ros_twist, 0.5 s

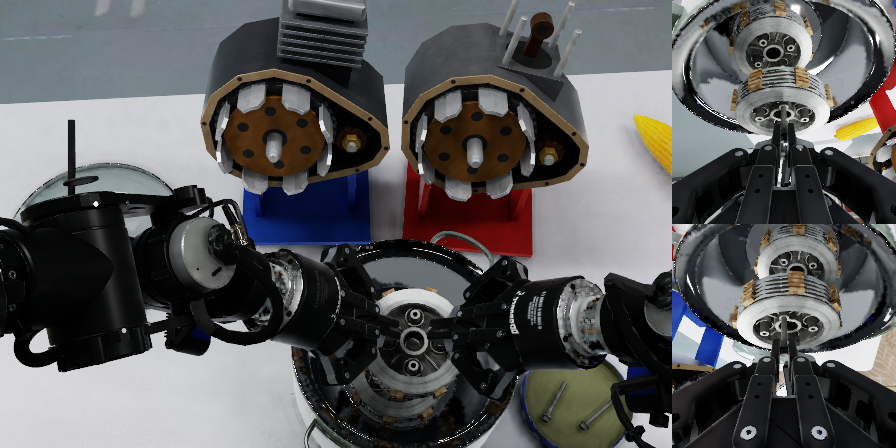R 353 -29 191, 21 59 -78, -97 22 -10, 10. L 355 27 190, 10 -62 -78, 99 2 12, 9. Camera 96 67 902, 46 1 -89, 3 -100 0

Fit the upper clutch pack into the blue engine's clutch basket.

right_twist: {linear: {x: 0.011, y: 0.055, z: 0.061}, angular: {x: -0.10, y: -0.59, z: 0.19}}
right_gripper: {position: 0.000}
left_twist: {linear: {x: 0.003, y: 0.055, z: 0.056}, angular: {x: -0.09, y: -0.59, z: 0.18}}
left_gripper: {position: 0.000}
